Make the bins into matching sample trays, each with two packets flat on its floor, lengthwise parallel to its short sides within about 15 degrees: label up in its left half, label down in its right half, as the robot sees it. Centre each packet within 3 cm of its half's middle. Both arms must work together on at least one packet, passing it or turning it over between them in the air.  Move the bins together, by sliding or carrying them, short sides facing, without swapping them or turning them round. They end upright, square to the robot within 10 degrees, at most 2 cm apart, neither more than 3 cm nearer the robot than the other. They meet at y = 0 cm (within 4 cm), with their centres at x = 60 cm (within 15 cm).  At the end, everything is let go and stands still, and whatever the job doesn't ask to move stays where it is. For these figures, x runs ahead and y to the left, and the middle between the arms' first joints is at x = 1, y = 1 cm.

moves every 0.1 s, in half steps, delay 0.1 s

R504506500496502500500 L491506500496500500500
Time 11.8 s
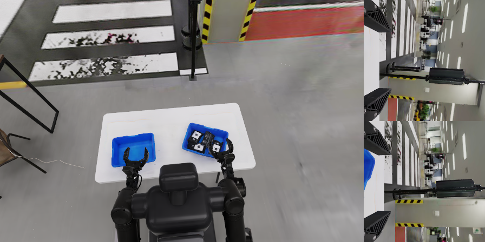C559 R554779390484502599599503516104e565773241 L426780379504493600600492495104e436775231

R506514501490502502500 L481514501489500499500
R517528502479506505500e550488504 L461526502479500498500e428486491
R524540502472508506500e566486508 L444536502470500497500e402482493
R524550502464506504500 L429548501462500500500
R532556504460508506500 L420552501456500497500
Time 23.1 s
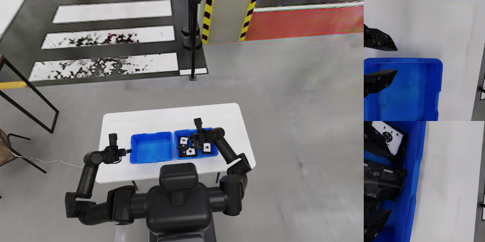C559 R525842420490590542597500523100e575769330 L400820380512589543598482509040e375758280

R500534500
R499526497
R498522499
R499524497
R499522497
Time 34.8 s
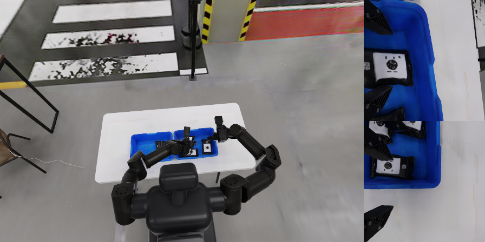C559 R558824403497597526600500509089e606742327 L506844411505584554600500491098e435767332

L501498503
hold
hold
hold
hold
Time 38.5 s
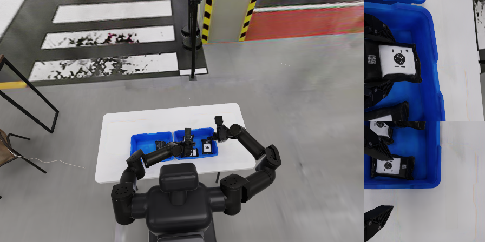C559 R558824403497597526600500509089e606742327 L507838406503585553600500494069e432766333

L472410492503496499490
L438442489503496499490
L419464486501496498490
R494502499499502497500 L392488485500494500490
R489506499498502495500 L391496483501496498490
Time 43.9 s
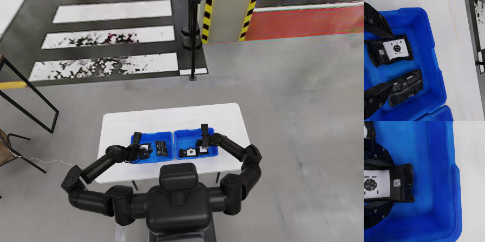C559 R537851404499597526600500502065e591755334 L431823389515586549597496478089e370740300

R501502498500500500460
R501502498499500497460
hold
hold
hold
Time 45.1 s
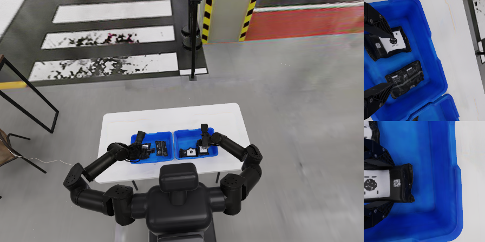C559 R537848402501597524600499502065e592754334 L438822389522586546594495466089e372742304

R509404509 L607504503494546494500
R526406514 L613504501494550494500
R544416519504498502490 L607504503496548495500
R562442520 L608504501494548494500e562520567
R570462522 L611504500494548494500e570514569
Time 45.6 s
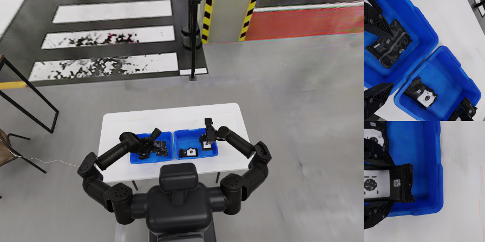C559 R544829404499597525600500504065e599746333 L465823389542586528570489430089e384746320

R556480514 L613504501494548494500
R543486514e513496489 L608508501493550496500
R516492508e503504495 L607512503493548496500
R504496505 L604518505496548495500
R499496502 L590522505496544495500
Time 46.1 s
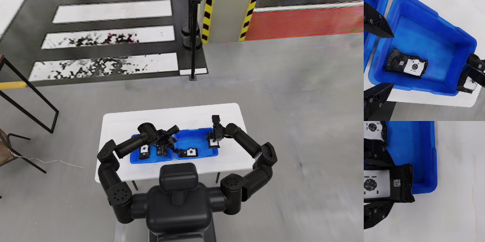C559 R554825406500597525600499504065e603743330 L495824390554584502532481407089e403745337

R498494504 L576526507496536498500
R498494504 L550520508497524501500
R498494504 L531514505497516501500
R500496504 L510508507500506500500e524508502
L504504502e506510497
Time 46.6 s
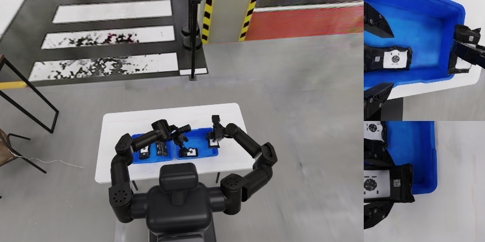C559 R554825406499597525600500504065e603743330 L510828391554583486507479403089e421744345

L502504496
L500502496
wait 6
L504516500
L509534500
L514550499
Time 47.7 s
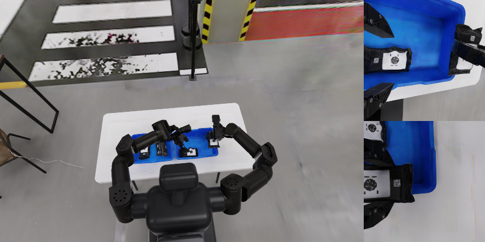C559 R554825406499597526600500504065e603743330 L511830391554583486507479403089e423746344

L515558497
L517564498
L517566498
L510542498
L501534498
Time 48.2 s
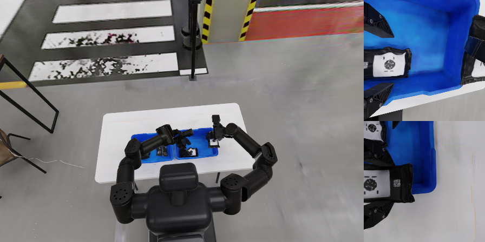C559 R554825406499597526600500504065e603743330 L515844391554583486507479403089e431752343

L498534499
L500534500506500501500
L500524509515500501500
L498512512514500503500
L493508512510500503500
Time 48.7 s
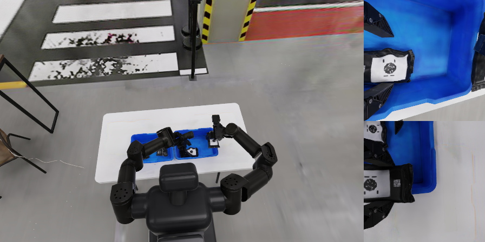C559 R554825406499597526600500504065e603743330 L516849392554583491507484401091e433755341

L491504520512500504500
L490502524512500504500
L489502521510500503500
L489502521510498503500e494506494
L492504514508498502500
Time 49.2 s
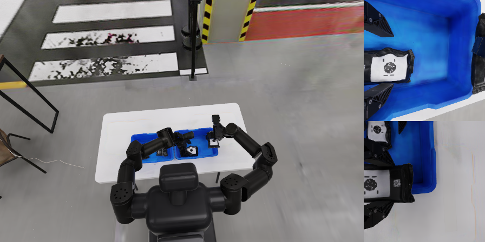C559 R554825406499597526600500504065e603743330 L515849396553585497507492401091e432755341

L497502510504498500500
L497500514506500501500
L495498518508500502500
L495500513506500501500
L496502507
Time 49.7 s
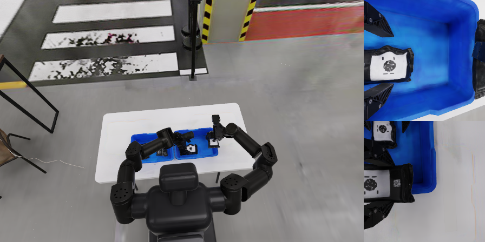C559 R554825406499597526600500504065e603743330 L515849399553585501507497400091e431756341

L498502504
L498502504
L496502503
L496502503
hold
L500500491502500501500
L502498479504498502500
L504498480
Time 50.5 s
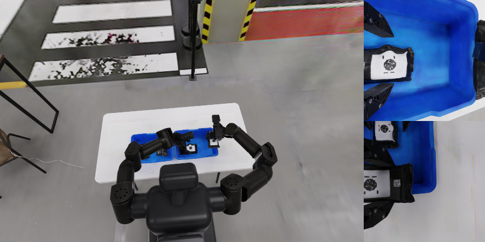C559 R554825406499597526600500504065e603743330 L514849399552585504508500400090e430756340

L508506486
L504514497
L504514497
L505510496
L505506496
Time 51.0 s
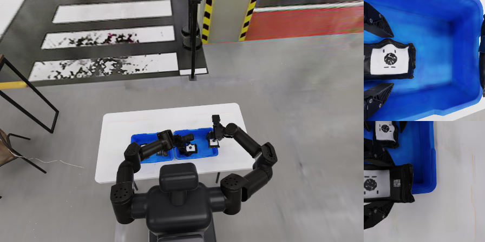C559 R554825406499597526600500504065e603743330 L514851397552585504508500400090e429757340

L500496496501502498482
L494486494501502498482
L495488497498500499460
L502494501498500499460
L505498498500500500460
